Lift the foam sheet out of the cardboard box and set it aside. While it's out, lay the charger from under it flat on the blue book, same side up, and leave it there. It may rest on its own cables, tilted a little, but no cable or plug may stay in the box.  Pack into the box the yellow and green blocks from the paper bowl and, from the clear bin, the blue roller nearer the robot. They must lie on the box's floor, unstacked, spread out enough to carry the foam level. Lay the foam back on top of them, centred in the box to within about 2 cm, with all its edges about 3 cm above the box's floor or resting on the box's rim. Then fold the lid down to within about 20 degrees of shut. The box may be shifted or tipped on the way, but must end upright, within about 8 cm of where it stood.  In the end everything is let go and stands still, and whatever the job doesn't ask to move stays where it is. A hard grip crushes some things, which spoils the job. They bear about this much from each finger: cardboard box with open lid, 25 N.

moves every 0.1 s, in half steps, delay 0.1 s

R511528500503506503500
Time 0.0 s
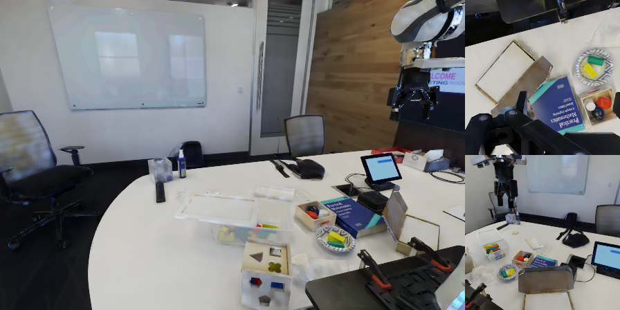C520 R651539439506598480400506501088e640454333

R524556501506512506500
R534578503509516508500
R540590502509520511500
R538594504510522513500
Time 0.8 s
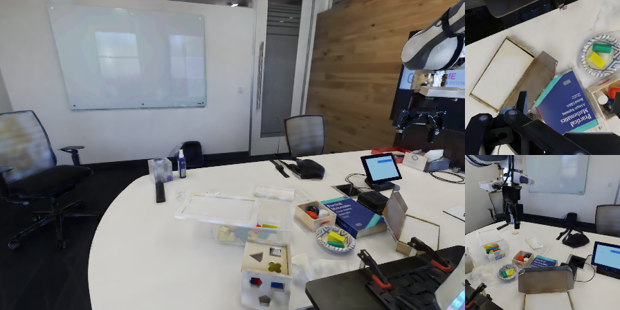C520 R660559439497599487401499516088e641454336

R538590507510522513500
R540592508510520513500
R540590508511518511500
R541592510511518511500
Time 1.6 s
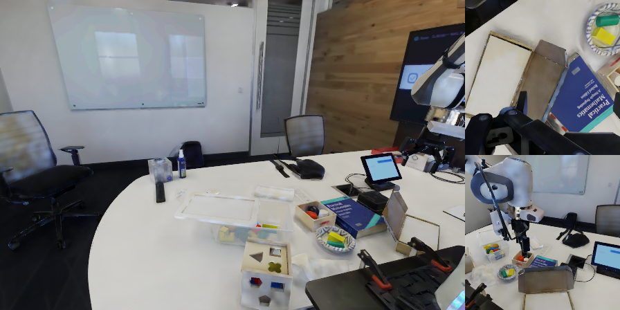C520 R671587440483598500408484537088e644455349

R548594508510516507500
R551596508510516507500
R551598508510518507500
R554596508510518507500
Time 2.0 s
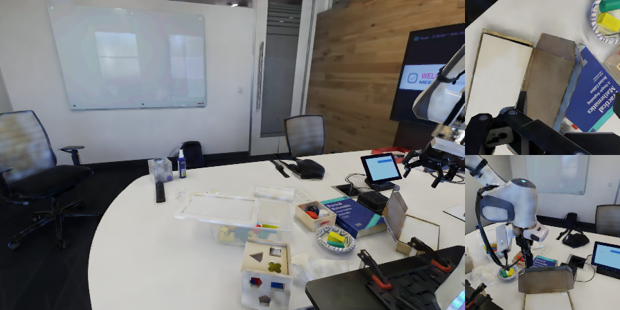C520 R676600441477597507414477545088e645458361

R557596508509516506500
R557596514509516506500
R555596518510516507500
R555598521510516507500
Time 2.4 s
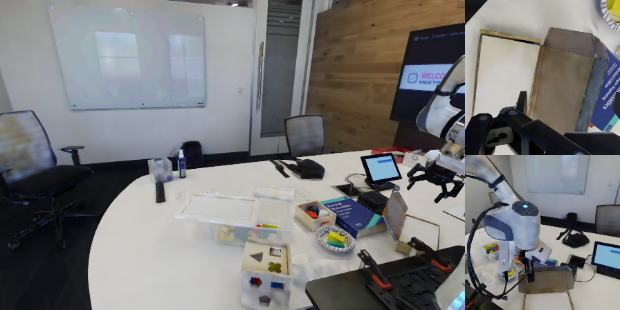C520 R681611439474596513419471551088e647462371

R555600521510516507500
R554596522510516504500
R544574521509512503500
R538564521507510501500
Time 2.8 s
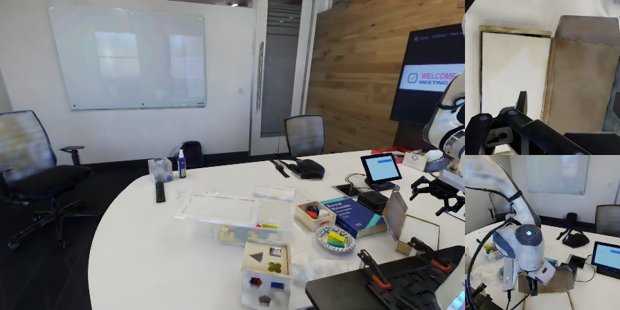C520 R687626440471594520426465558088e652470383

R534554522507508501500
R530548521507508501500
R530544518507506501500
R527538515507506501500
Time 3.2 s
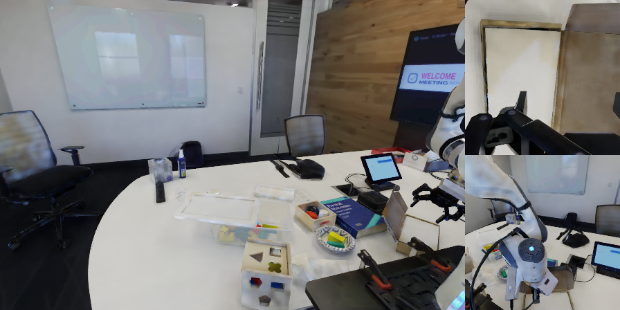C520 R690632440470593522429463560088e656475388

R524532515507504501500
R521528515506504503500
R519524515506504503500
R517524517506504503500
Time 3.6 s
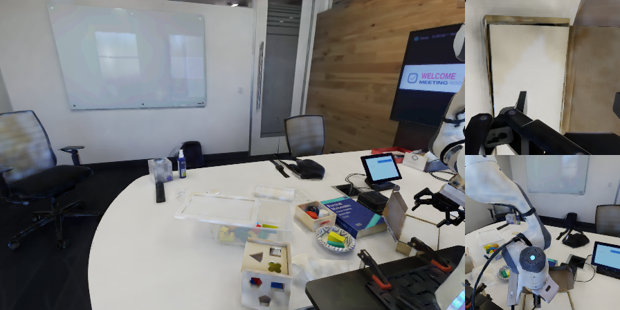C520 R692636441470592524431462562088e659479390

R514522517506504503500
R513518515506502503500
R510512515506500503500
R509508514507500501500
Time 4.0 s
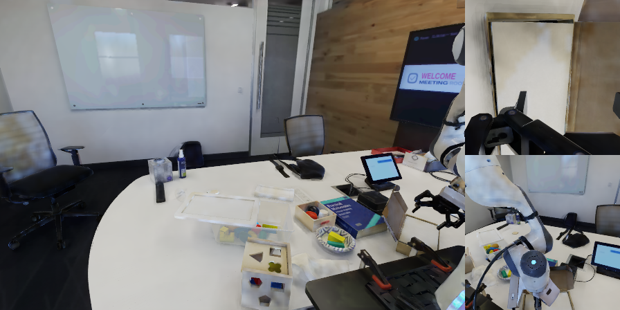C520 R693638441470592525432461563088e660480392

R507506515507500501500
R506504514
R507504513
R507504510
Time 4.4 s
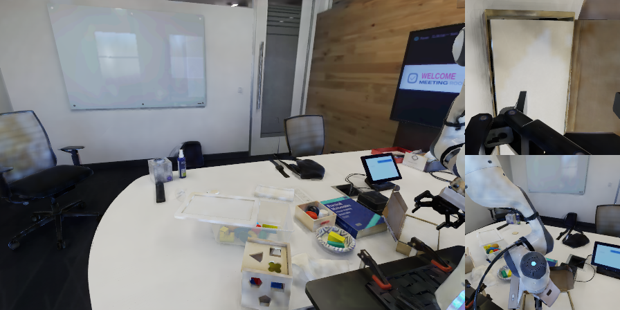C520 R694638442470592526432460562088e660481392

R504504507
R501502504
hold
hold
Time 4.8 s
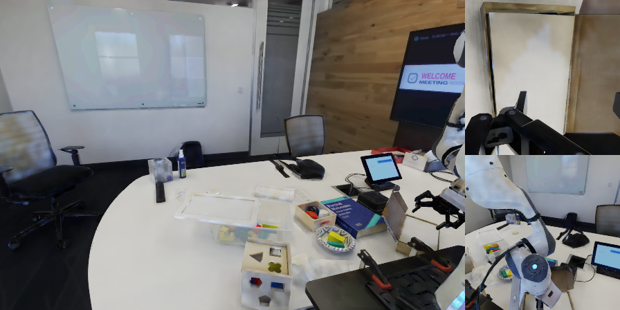C520 R694639443470591527432459561088e661482392

hold
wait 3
R492512523497500497500
R483528548
R483530548
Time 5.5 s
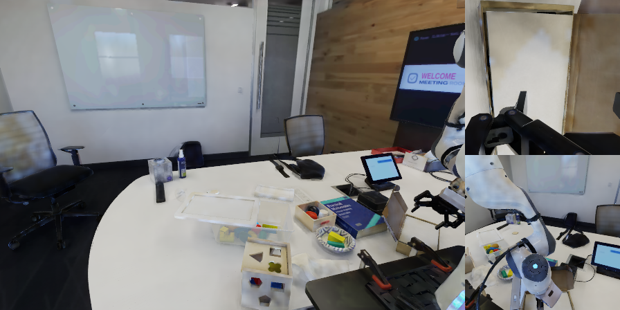C520 R694639444469591528432459561088e661482393

R482540555493502496500
R484544554490504493500
R488542550491504492500
R489540543491504492500
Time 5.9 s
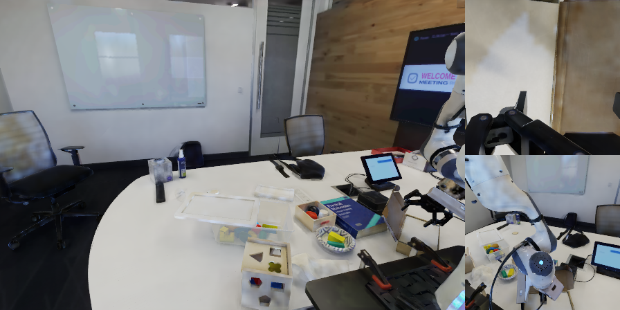C520 R689644453468591527432458560088e660487397

R492536534493504493500
R499526521493506493500
R499522518496506493500
R499520516496506493500
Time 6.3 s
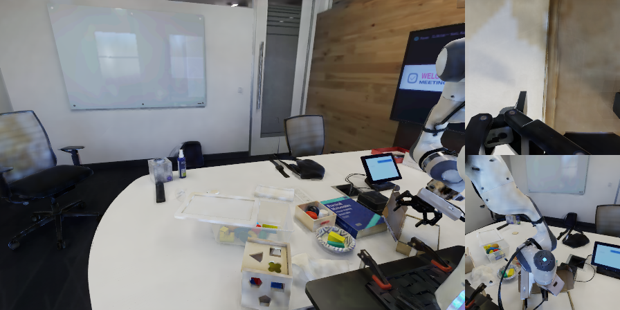C520 R687648457469591526431460560088e659490401

R497520517496506493500
R500516511496504493500
R500518511496504493500
R500518511496504493500
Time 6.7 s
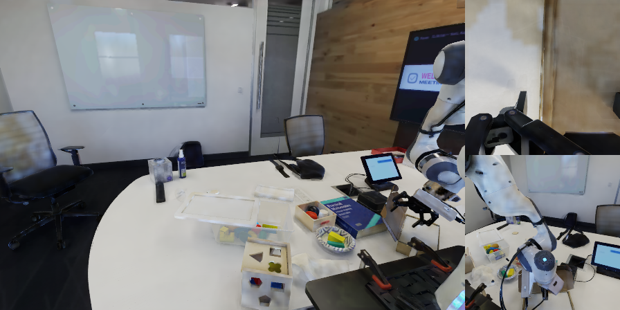C520 R685649459469591526431459560088e659492402

R500518514496504493500
R499518513496504493500
R502516510496504493500
R504512507496504493500
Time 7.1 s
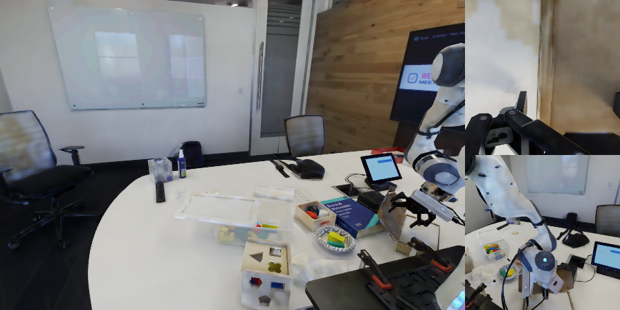C520 R684651460469591526431459560088e659493403

R506508506496504493500
R507506504496506493500
R506506503496506493500
R506506503496504493500
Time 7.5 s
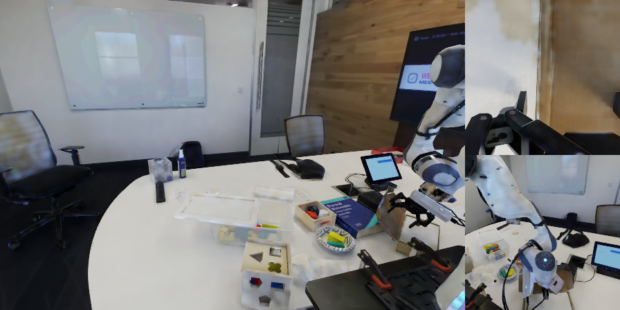C520 R685651460469592526431460561088e659494403

R503504503496504496500
hold
hold
R506500497
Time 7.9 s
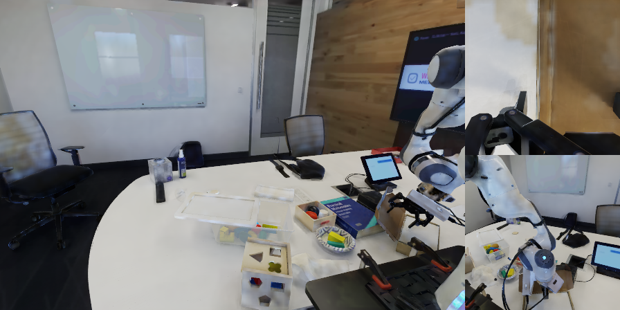C520 R684652461472593525432462563088e658495404

R504500496
R504500496
R504500496
R503500497
hold
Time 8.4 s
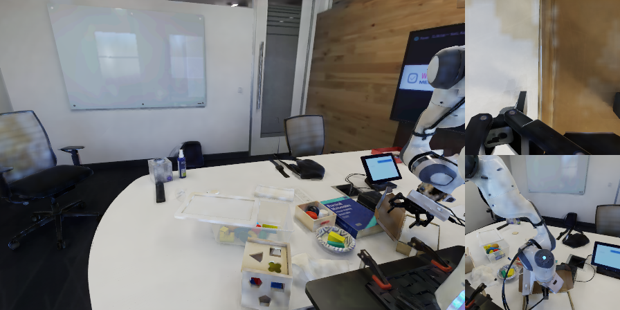C520 R685652461472593525432463563088e658495404

hold
R522498483499498499468
R546498464497498497468
R562498454496498496471
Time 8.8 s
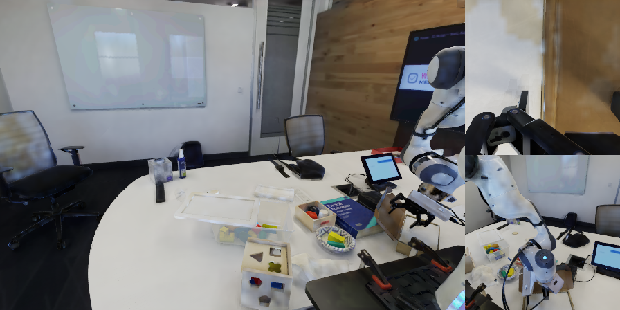C520 R688652459474593524431464563074e658495404

R569496444496500496482
R569496441496498499492
R560494441496498499500
R560494439497498500500
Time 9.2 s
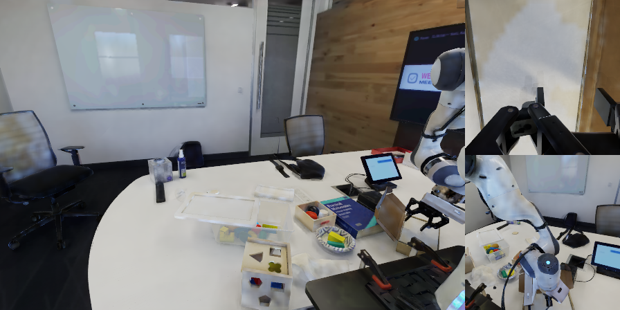C520 R701652452478595521430470565056e661495403

R560494439497498500500
R556494440497496500500
R550500443497496500500
R542504452
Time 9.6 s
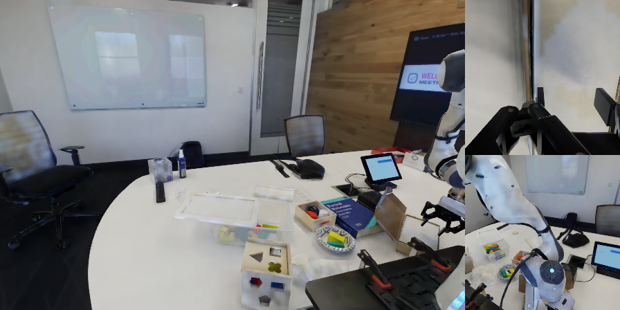C520 R710652445481596519430473566056e664495402

R532508459499494501500
R525510466500494503500
R517508477500494503500
R513512484501496504500
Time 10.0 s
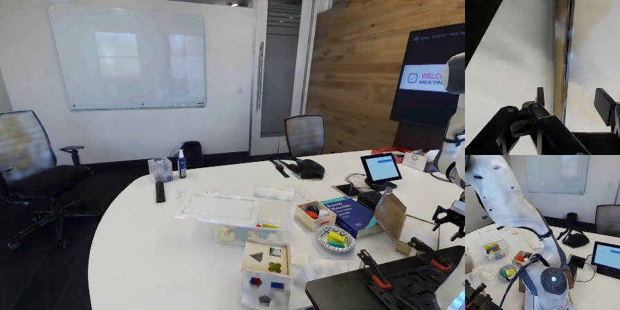C520 R717653438483597516429476567056e667496401

R507514490503496506500
R506516491504496504500
R507518493504496504500
R507518493504496504500
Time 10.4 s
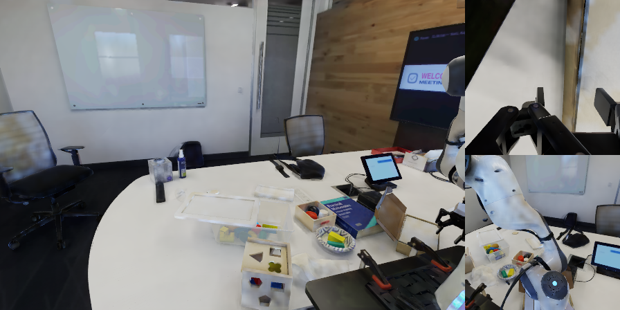C520 R718655437483597515429477567056e668497401

R507518496506496506500
R504514499506496506500
R501510501506496506500
R499506504506496506500
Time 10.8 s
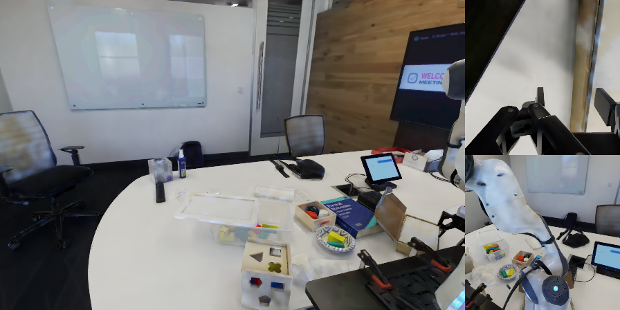C520 R720657435483597514429478567056e669499402

R494502506507496504500
R494500506507496504500
R493500504506498506500
R494500506506500506500
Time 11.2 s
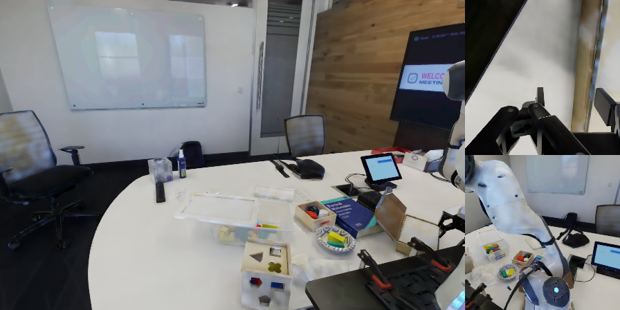C520 R720658435482597515428477565056e670500402

R496500504506500503500
R497498506
R497498503
R497498503
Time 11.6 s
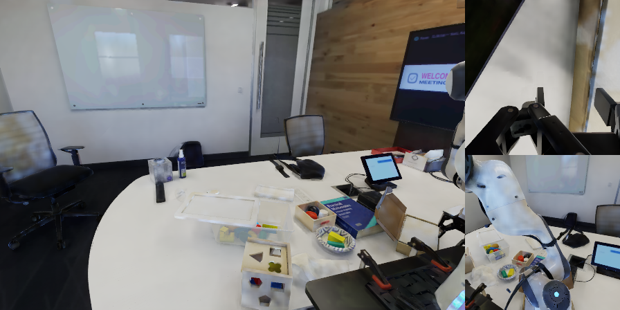C520 R720658436480597517428474565056e671500401

R499496501
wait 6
R499504499
R499512499
R500512497
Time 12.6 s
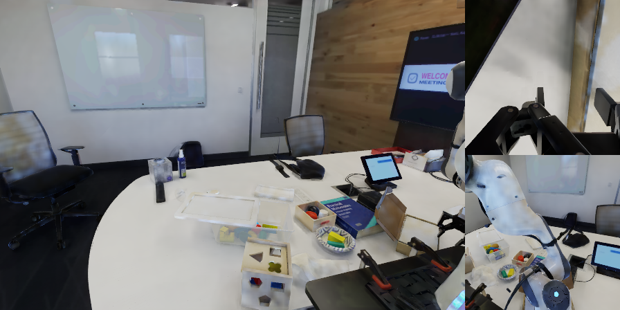C520 R720658436480596518429474565056e671500401

R499518496
R499524496
R499524496
R501530496
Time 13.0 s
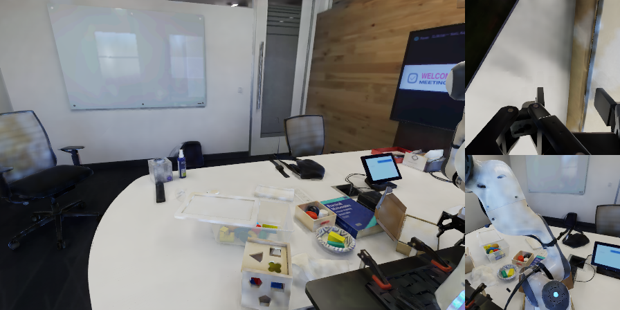C520 R719658436480596518429473565056e671500401

R504534496
R506532497
R507528499
R508524500
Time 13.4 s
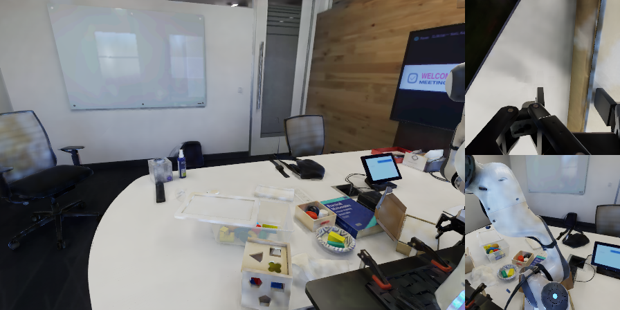C520 R718660436479596518429473565056e671501401

R508522500
R508518500
R506512500
R503508500
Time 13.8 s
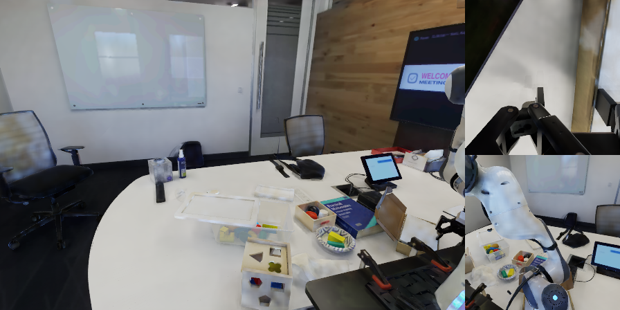C520 R719662436480597517429474565056e672503402

hold
hold
hold
hold
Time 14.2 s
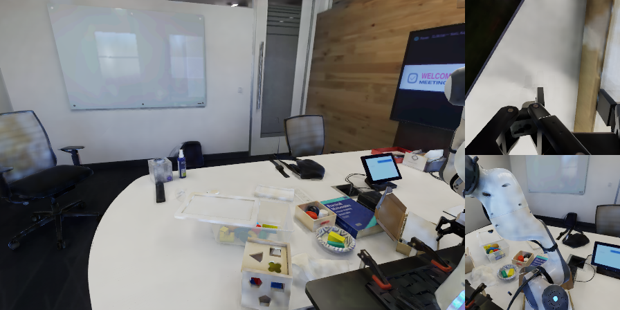C520 R719663436481597517428474565056e672504402

R497498503
R493498504
R489496509
R486494511
R482492516
R476490519
R469490523
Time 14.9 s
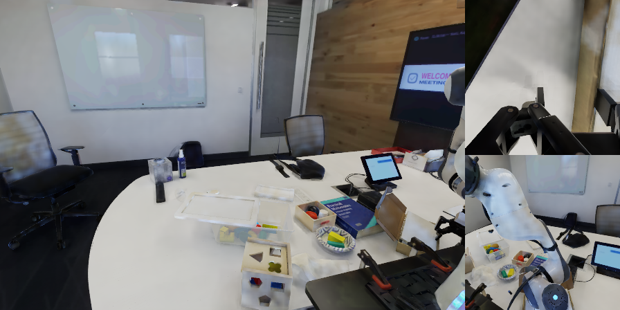C520 R719663437481597517428474565056e672504402

R462490527
R458490529
R456492530
R462474522497504503500
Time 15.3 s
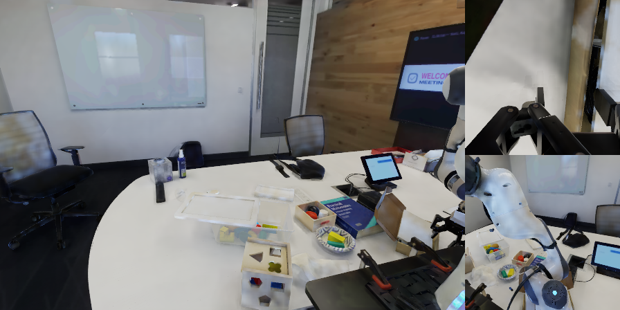C520 R716663440481597518427474564056e671503403

R469456514497504503500
R465440519503504508515
R459426522507504515515
R451434522510504521529
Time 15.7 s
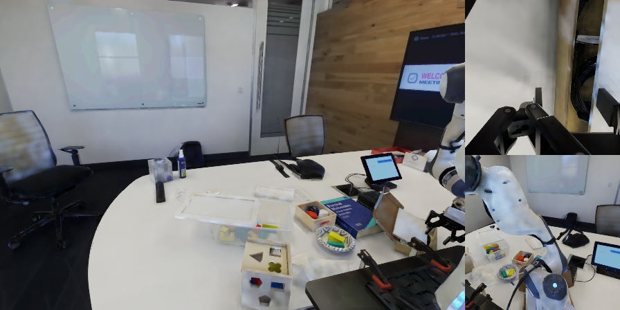C520 R714659445481596520428472563069e669502403

R448446519512504523519
R451460513510504521518
R459470505507504518509
R463476500507502515500
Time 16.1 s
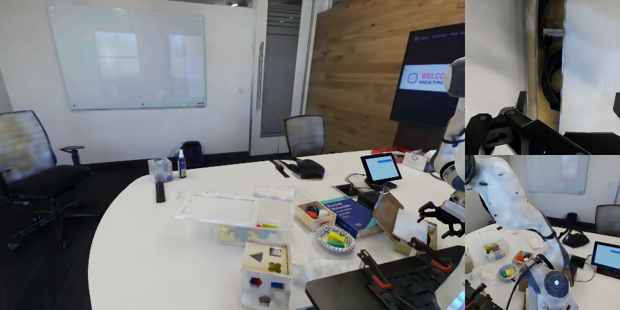C520 R710655449475594525430465563089e669499401

R466480500506500514500
R466480503507500513500
R469482506507498513500
R469482506507498513500
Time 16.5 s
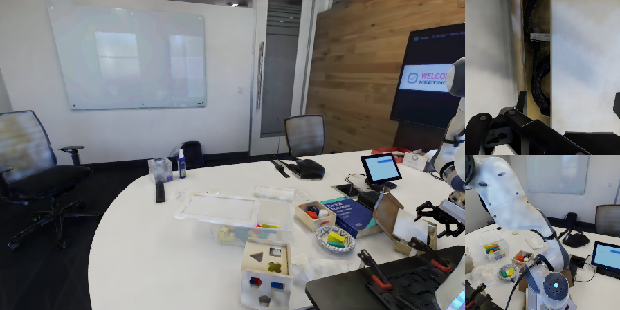C520 R707656451471592527433460562089e670499401

R472484506507498513500
R479484504506500511500
R484484502506500508500
R487484499504498507500
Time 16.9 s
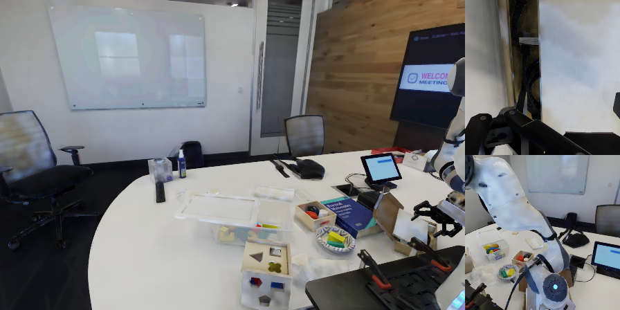C520 R705656452469591529434458562089e671499400

R489484497504498507500
R489484497501498507500
R489484497501498507500
R491484497
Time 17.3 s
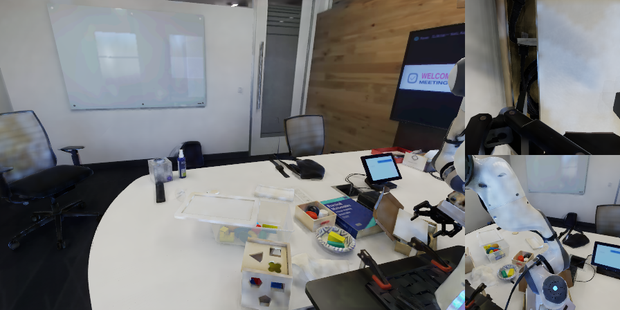C520 R704655452468590530434456561089e671499400

R494486497
R497488494
R497492492
R497496489
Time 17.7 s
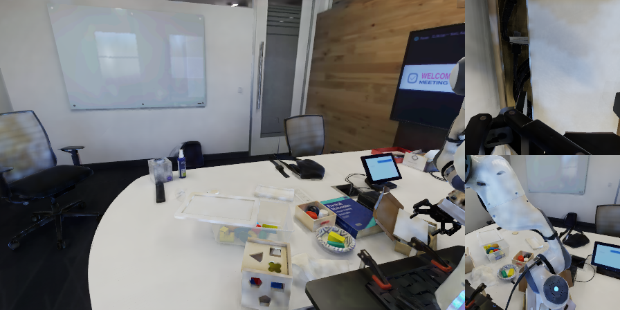C520 R704654453466589531435454560089e672498400

R497500489
R497500492
R499500496
hold
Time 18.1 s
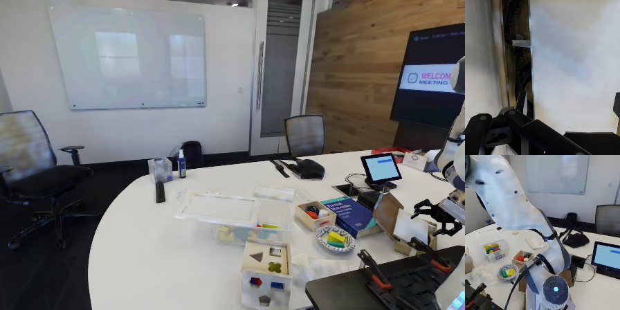C520 R703654452466589530434454560089e671497399

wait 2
R497512503494502494500
R497520503490500490500
R497526503489500486500
R500526503490502487500
